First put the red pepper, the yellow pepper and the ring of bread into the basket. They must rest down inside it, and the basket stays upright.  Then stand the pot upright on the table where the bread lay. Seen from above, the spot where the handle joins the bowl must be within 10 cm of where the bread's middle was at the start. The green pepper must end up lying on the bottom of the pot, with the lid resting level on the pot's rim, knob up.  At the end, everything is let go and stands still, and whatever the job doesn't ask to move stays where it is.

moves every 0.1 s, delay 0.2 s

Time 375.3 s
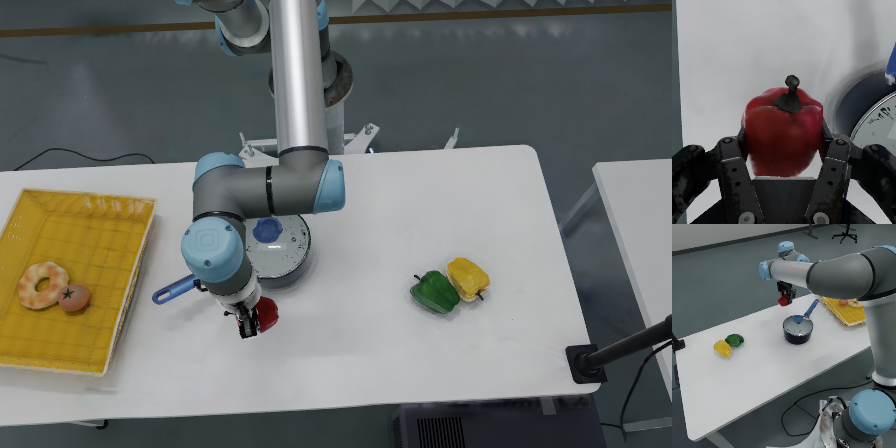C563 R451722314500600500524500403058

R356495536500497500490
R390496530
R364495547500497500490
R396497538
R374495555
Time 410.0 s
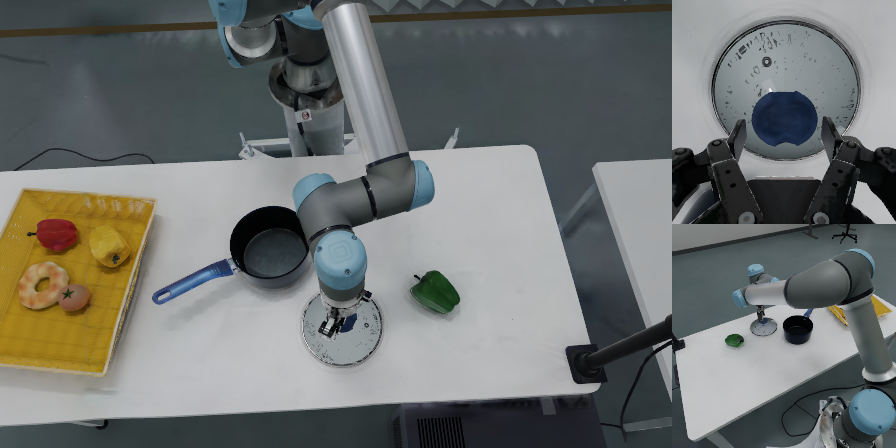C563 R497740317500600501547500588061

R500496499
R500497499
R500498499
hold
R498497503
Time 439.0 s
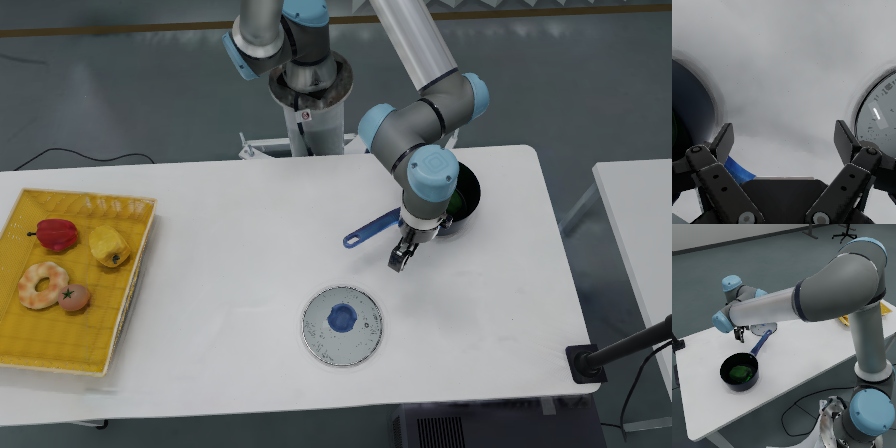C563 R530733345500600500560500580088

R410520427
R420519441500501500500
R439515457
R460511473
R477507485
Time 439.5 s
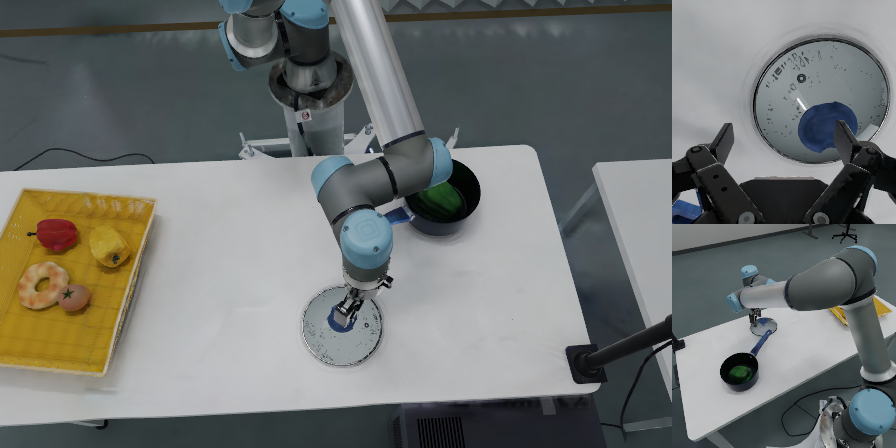C563 R505737322500600500561500579088

R489505493
R494504496
R497503498
R498503499
R499502499
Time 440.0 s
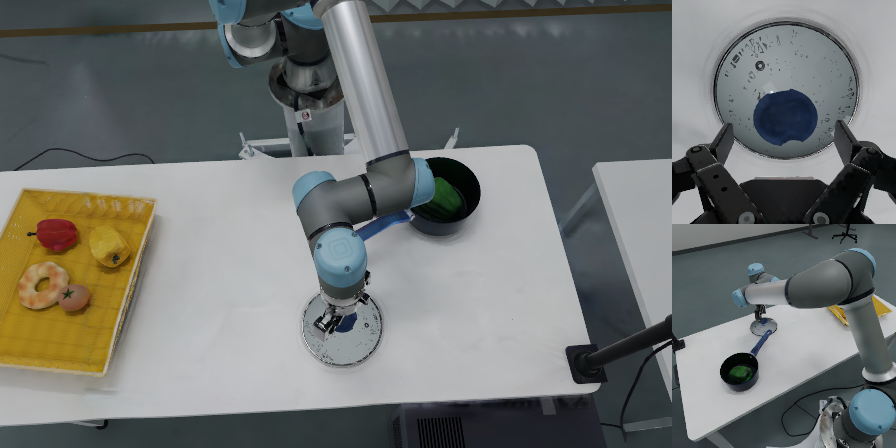C563 R497739317500600500561500579088

R499502499
R499502499
R499502499
R499502499
R499502499
R500502499
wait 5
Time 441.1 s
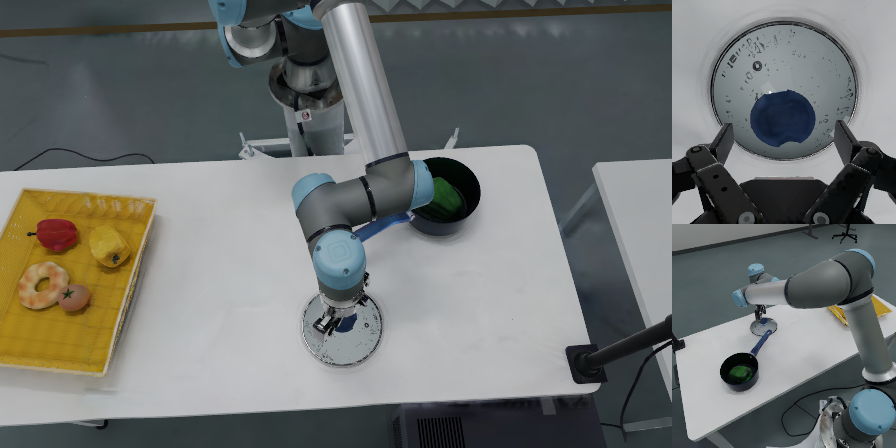C563 R497740317500600500561500579088

R500505501
R500511501
R500513501
R500517501
R500517501
R500519501
R500520501
R500518501
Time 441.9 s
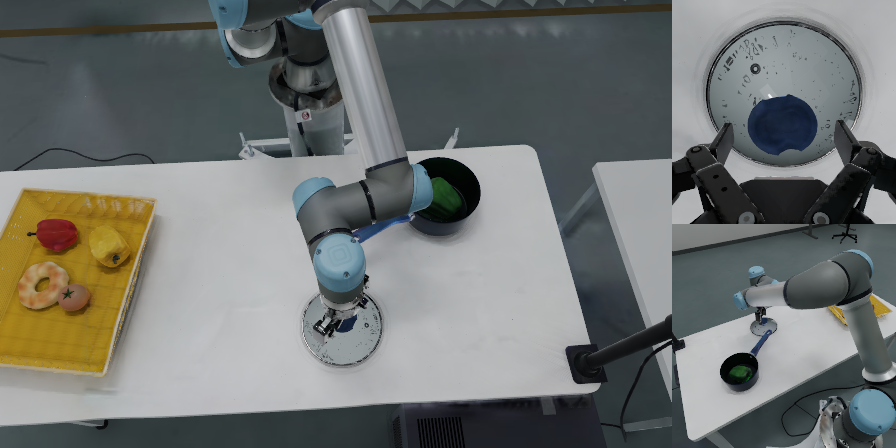C563 R497743317500600500561500579088

R500515501
R500510501500500500460
R500507501500500500460
R500503501500500500460
hold
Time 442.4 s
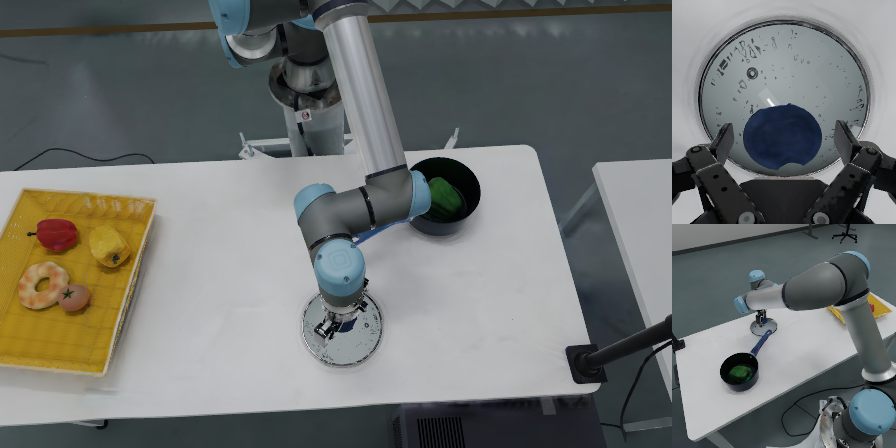C563 R497748317500600500561500579088

R500500501500500500460
R499497501501500500460
R499494501501500500460
R499491501500500500460
R499485500
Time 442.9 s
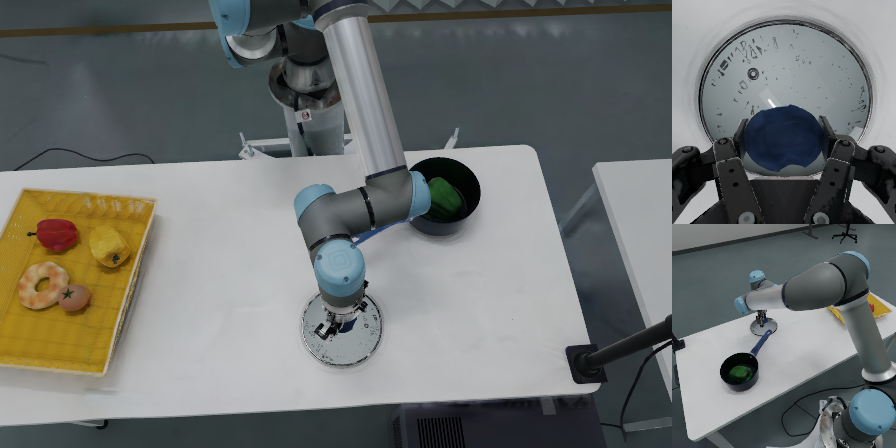C563 R497748317500600500561500579062

R499480499
R499476499
R499474499
R499473499
R500472499
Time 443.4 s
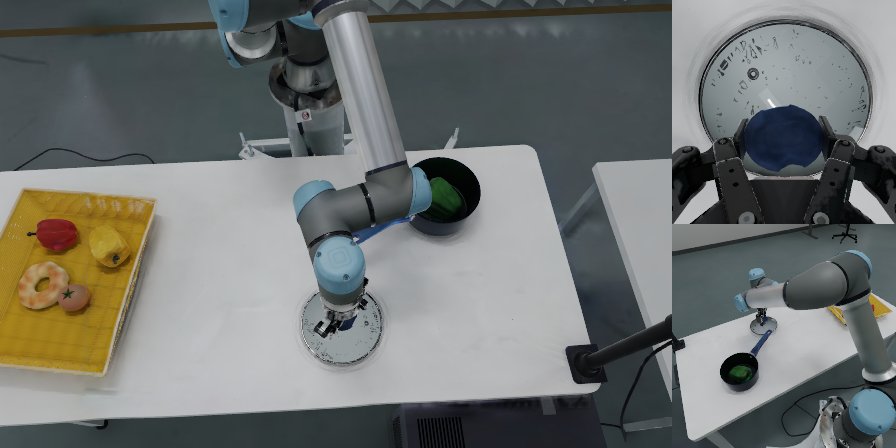C563 R497745317500600500561500579062

R500476499
R500476499
R500475499
R500474500
R499473500
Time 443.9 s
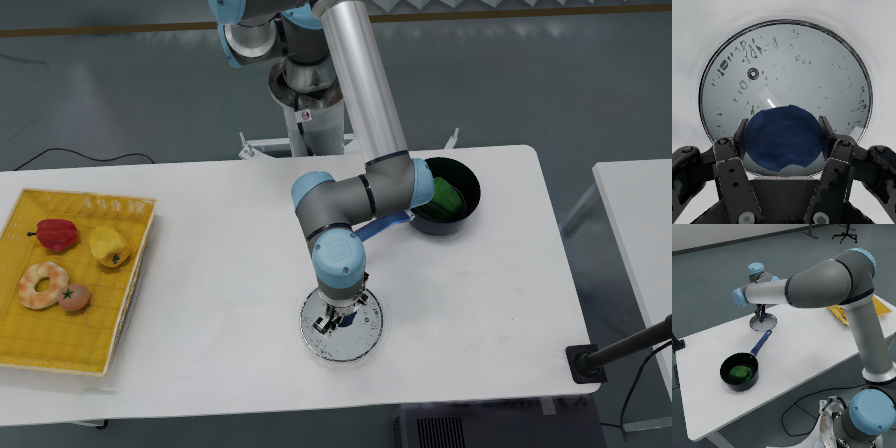C563 R497738317500600500561500579062

R499472500
R499472500
R500476499
R500476499
R500475499
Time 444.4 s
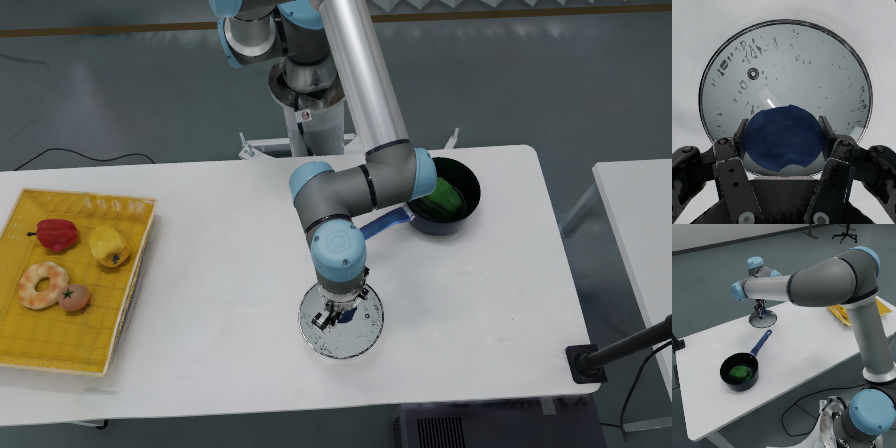C563 R497731317500600500561500579062

R500474500
R500473500
R499472500
R500472500
R500476500
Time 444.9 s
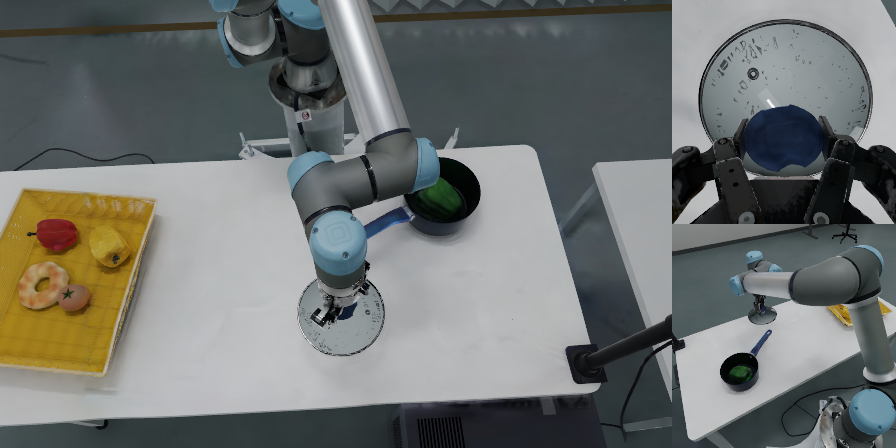C563 R497724317500600500561500579062

R500482500
R500487500
R500491499
R500494499
R500495499
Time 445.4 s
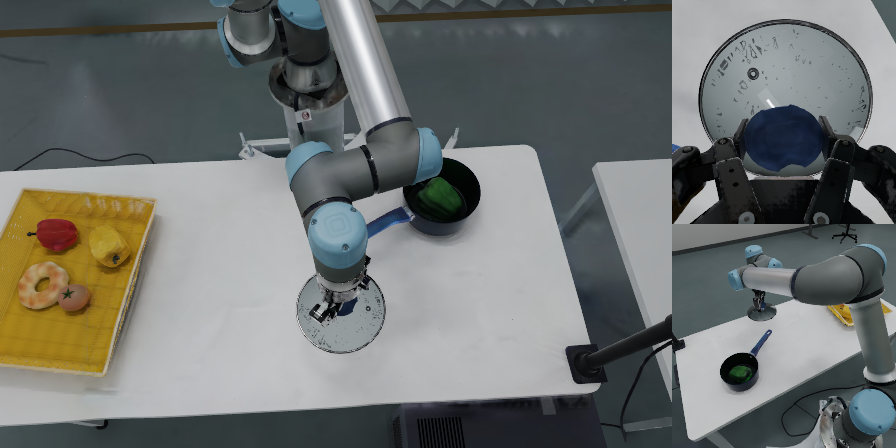C563 R497719317500600500561500579062

R500496500
R500497500
R499497500
R500497500
R500497500
R500497500
R500497500
R500497500
R499497500
R499498500
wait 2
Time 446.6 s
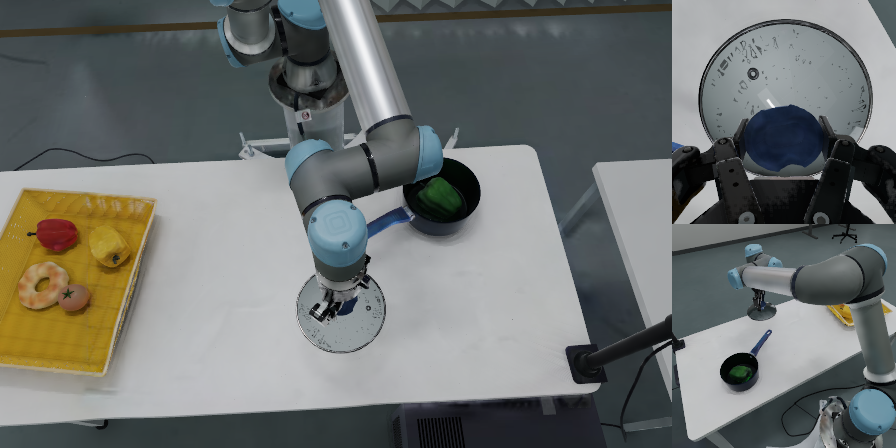C563 R497718317500600500561500579062

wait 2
R510500506
R536500523
R573500551
R608501585
R594501576
R606504602
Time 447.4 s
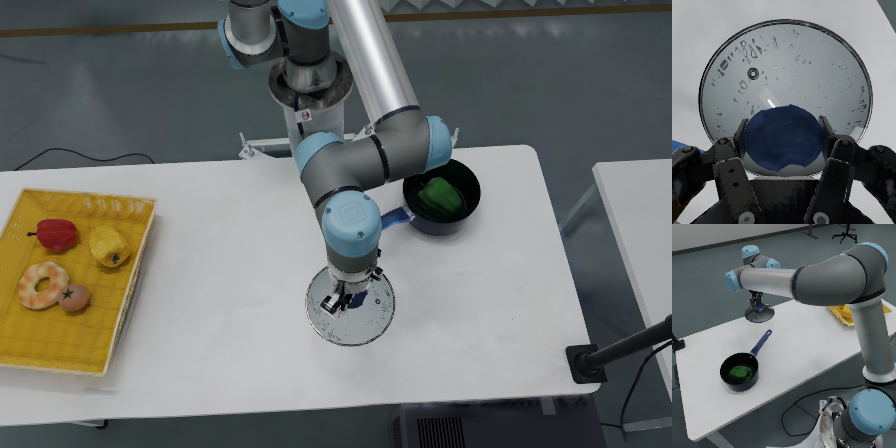C563 R505717322500600500561500579062

R577504579
R585507604
R562506581
R566509604
R562512616
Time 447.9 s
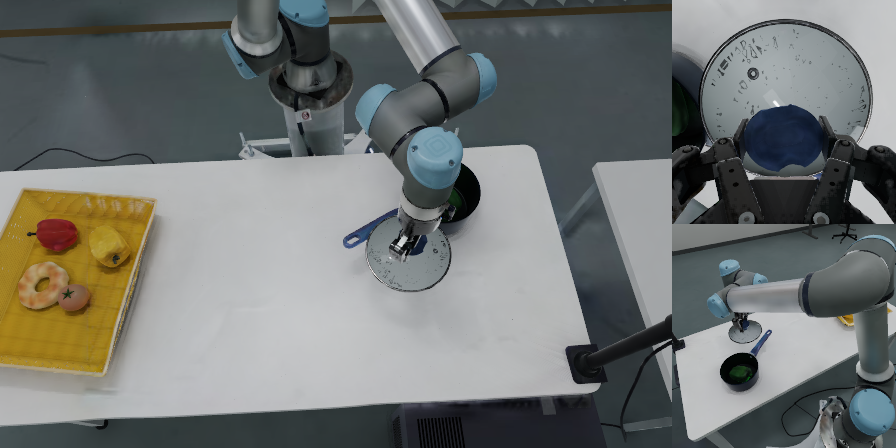C563 R534718348500600500561500579062

R547511595
R539512593
R527511573
R517508552
R510505533
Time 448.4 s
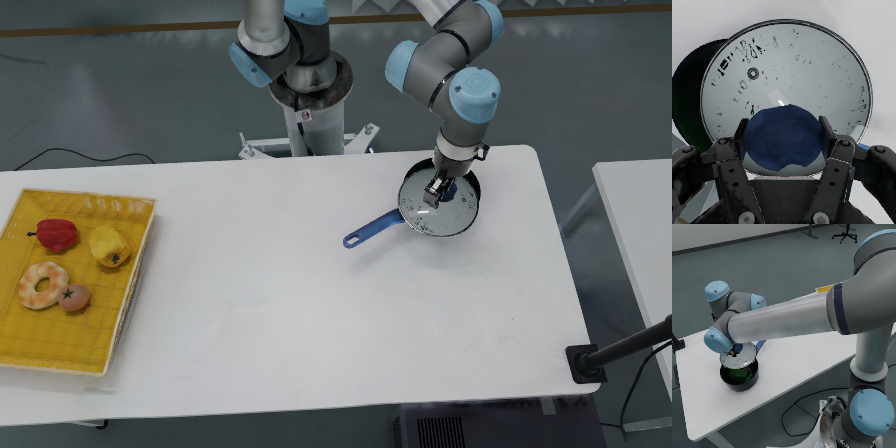C563 R551721378500600500561500579062

R505503518
R503502509
R502501504
R501501502
hold
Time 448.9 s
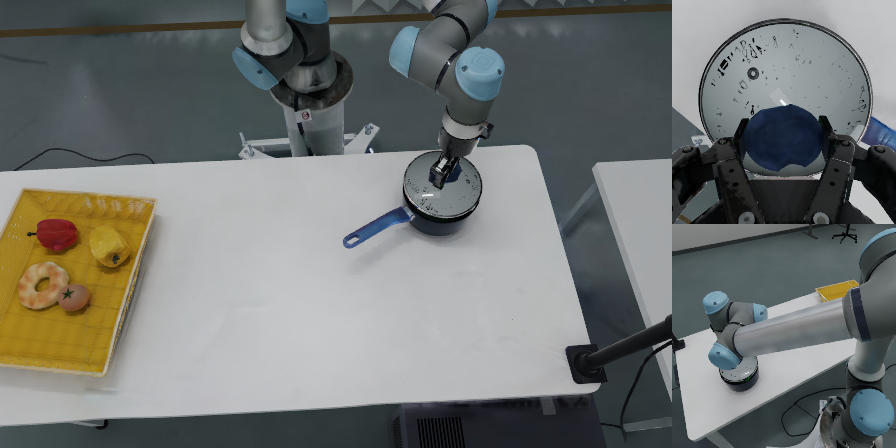C563 R554722388500600500561500579062

hold
hold
R500500498
R500500498
R500500498
R500500498
R500500498
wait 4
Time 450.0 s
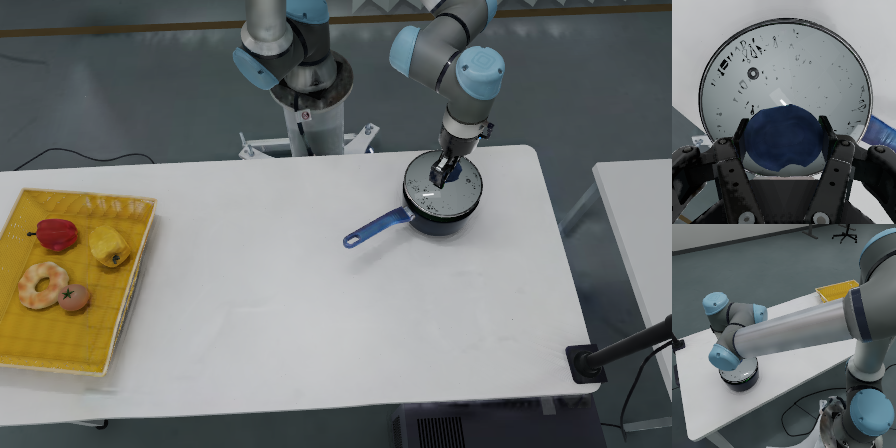C563 R554723389500600500561500579062

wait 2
R500505501
R500514501
R500518501
R499517501
R499513501
R500508501
R500504501
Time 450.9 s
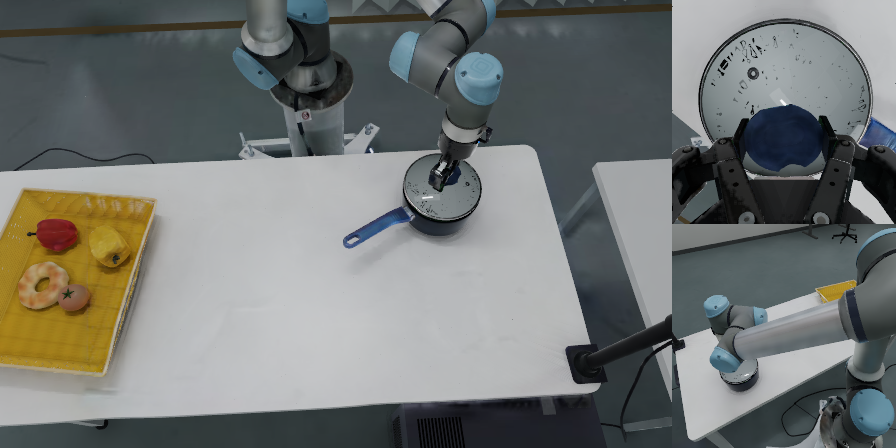C563 R554726388500600500561500579062

R500502500
hold
R500501501501500500520
R500500501500500500520
R500500501500500500520
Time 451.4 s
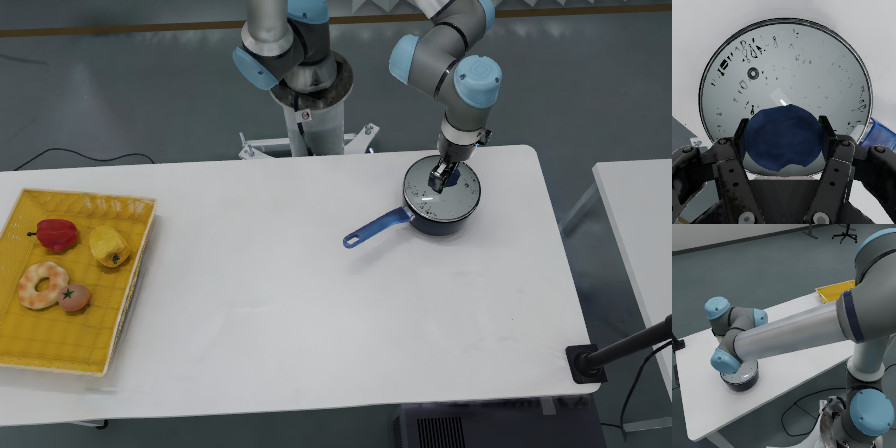C563 R554727388500600500561500579062

R500499500500500500520
R500497500500500500517
R500494500
R500489500
R500483500
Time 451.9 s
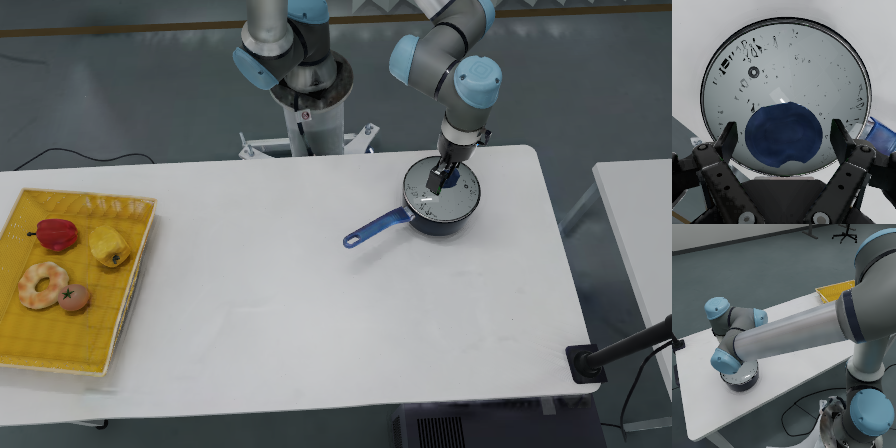C563 R554727389500600500561500579082

R500479500500500500505
R500476500500500500505
R500475500500500500505
R500474500500500500505
R500478500
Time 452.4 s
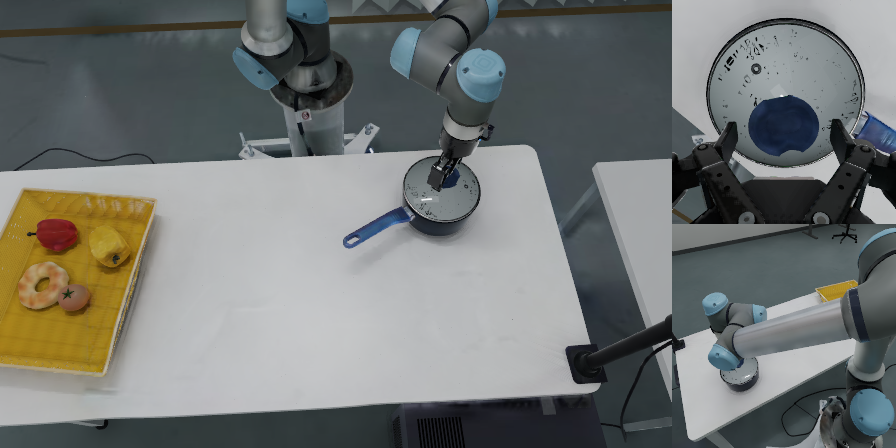C563 R554723389500600500561500579084

R500478500
R500478500
R500476500
R500475500
R500478500
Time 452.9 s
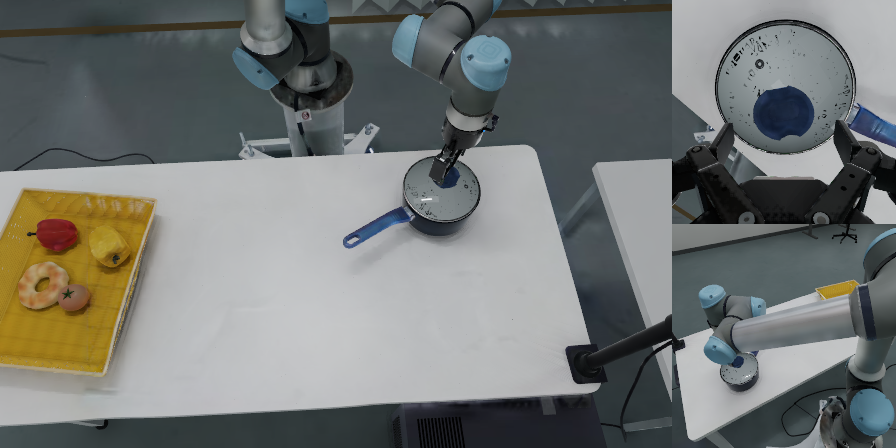C563 R554716388500600500561500579087

R499484500
R499490501
R499494501
R500496501
R500498500
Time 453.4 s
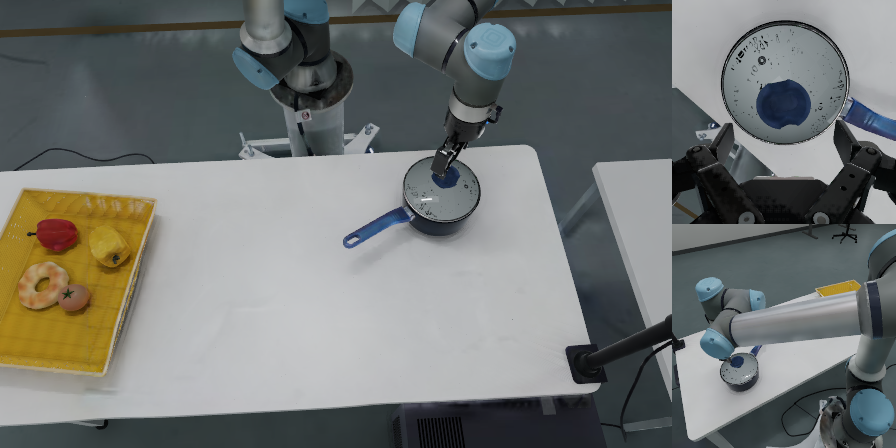C563 R554711388500600500561500579087

hold
hold
hold
hold
hold
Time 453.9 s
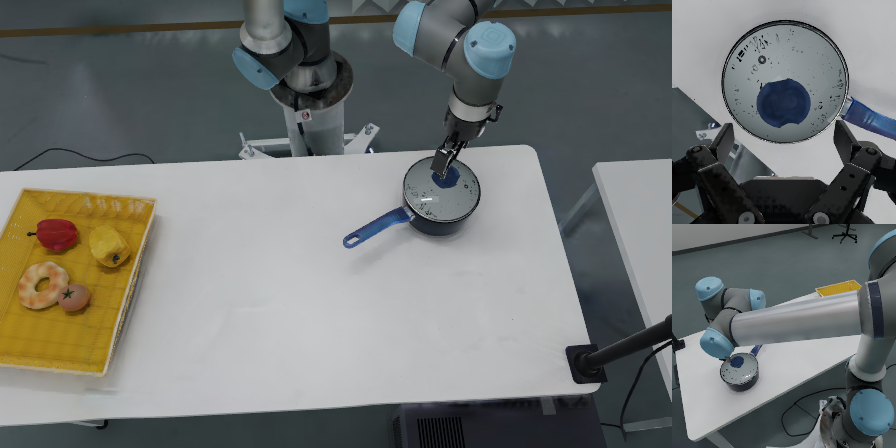C563 R554710389500600500561500579087

hold
hold
hold
hold
hold
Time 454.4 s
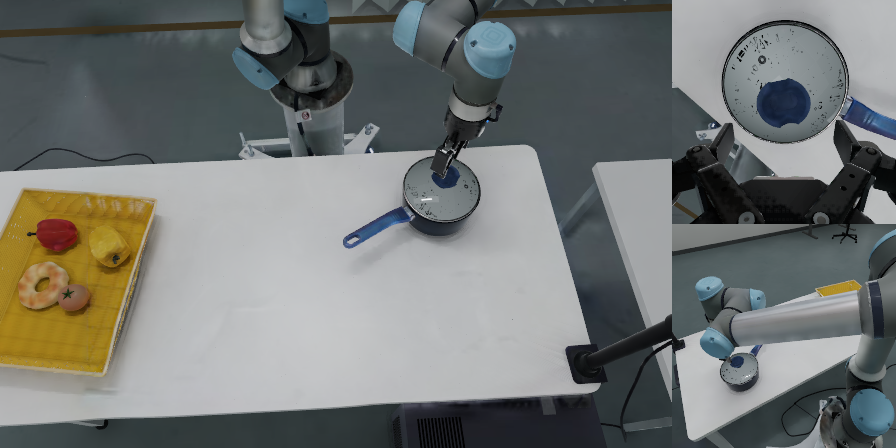C563 R554710389500600500561500579087

hold
hold
hold
hold
hold
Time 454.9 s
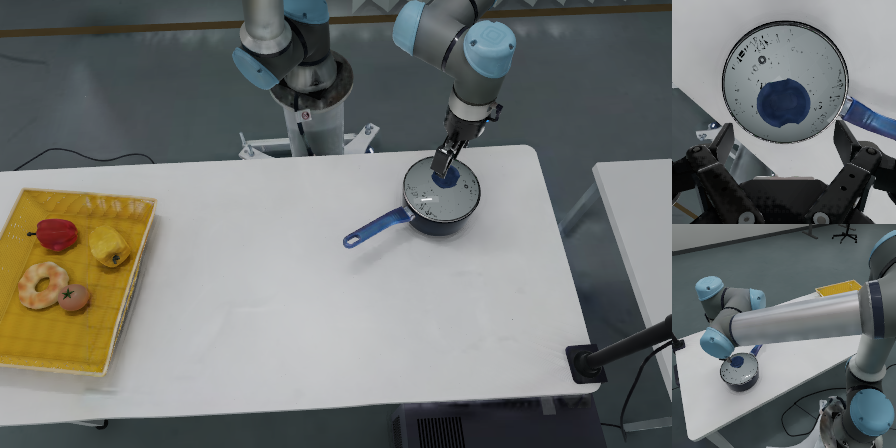C563 R554710388500600500561500579087

done
